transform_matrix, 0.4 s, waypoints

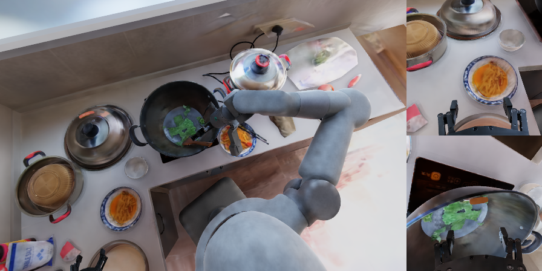R 384 -130 211, 27 35 -90, -18 93 31, 70. L 257 425 205, 74 -32 -58, -38 -92 2, 70. Camera 176 13 931, 25 -19 -95, -61 -79 0
right matrix: -0.946 -0.176 0.274 0.384 -0.073 0.934 0.350 -0.130 -0.317 0.311 -0.896 0.211; gripper: 0.070
left matrix: 0.547 -0.382 0.745 0.257 -0.206 -0.924 -0.322 0.425 0.811 0.023 -0.584 0.205; gripper: 0.070

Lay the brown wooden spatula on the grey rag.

right matrix: -0.946 -0.179 0.271 0.379 -0.076 0.934 0.349 -0.127 -0.316 0.309 -0.897 0.201; gripper: 0.034
